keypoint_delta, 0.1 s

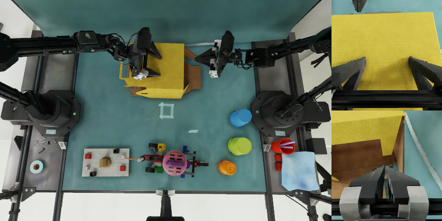R 142 711 381, -89 42 19, 21 0 98, 0. L -33 648 321, 75 66 -5, -7 0 -100, 66. Camera 784, 0 98 21, 100 0 0

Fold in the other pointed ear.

R498499530503500516506500515 L502515500495504499494506499
